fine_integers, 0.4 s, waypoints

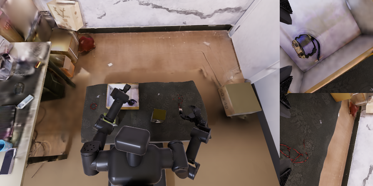R 377 -438 173, 75 33 -58, 41 -91 1, 82. L 479 64 77, 3 -30 -95, -59 -77 23, 82. Camera 62 -24 1437, 35 -2 -94, -3 -100 1
37728,-43785,17314,-25787,-5642,-13367,8240,47870,6449,7650,27135,-8792,1827,8240

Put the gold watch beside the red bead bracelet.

37728,-43785,17314,-25788,-5642,-13367,8240,48189,4395,2141,27656,-8562,1520,8238
